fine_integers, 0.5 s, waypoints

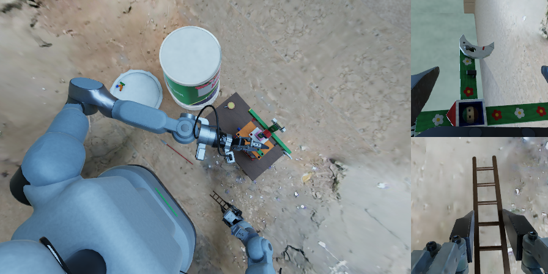R 224 -201 82, -1 60 -80, 98 16 11, 30. L 477 -82 429, 61 -78 -14, -11 9 -99, 101. Camera 274 3 1205, 9 11 -99, 77 -64 0
22421,-20125,8234,-16748,-20448,-6742,3043,47731,-8193,42879,-7160,19858,-17365,10067

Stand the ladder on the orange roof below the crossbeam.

30410,-16504,18848,-13153,-27030,-5451,0,45926,-1863,41892,-6123,22758,-17241,10140
